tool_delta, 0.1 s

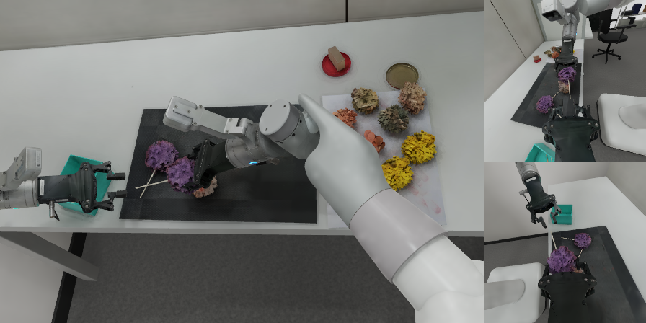R -249 740 373, -81 58 10, 16 6 99, 43. L -378 725 346, 88 43 18, 16 10 -98, 27. Camera 853, -17 88 45, 98 19 0

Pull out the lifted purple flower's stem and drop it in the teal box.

R500500499500500500457 L501501503500500500501
